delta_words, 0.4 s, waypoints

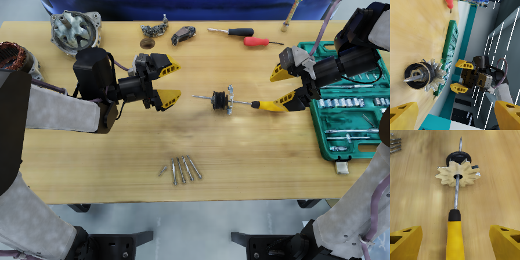R 209 452 305, -76 65 1, 1 0 100, 64. L -43 437 321, 93 14 34, 5 -96 27, 74. Camera 550, 1 92 40, 100 -1 0

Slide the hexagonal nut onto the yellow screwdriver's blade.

R right 15 up 5 near 3 tipaway 1 ccw 2 tipright 7 open 1 L tipaway 0 open 1
